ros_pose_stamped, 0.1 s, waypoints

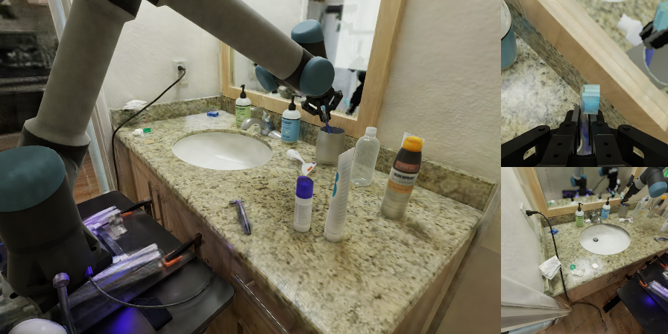R 707 -315 141, 51 -14 -85, 32 -88 34, 7. Camera -158 -519 379, 78 43 -45, 49 -87 1
pose: {position: {x: 0.7074, y: -0.3151, z: 0.1407}, orientation: {x: 0.939, y: 0.206, z: 0.245, w: 0.127}}
gripper: {position: 0.0068}

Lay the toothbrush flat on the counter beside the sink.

pose: {position: {x: 0.7076, y: -0.3147, z: 0.1454}, orientation: {x: 0.940, y: 0.205, z: 0.244, w: 0.126}}
gripper: {position: 0.0005}
